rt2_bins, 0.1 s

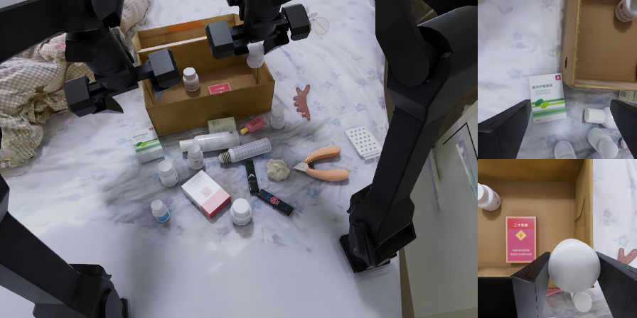R 407 -137 144, 35 -4 -94, 2 -100 5, 34. L 351 110 124, 24 -10 -96, 7 -99 12, 70. Camera -84 30 552, 52 -14 -85, -26 -96 0

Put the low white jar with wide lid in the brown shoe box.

0 142 141 127 128 127 124 166 124 131 123 127 129 127 38
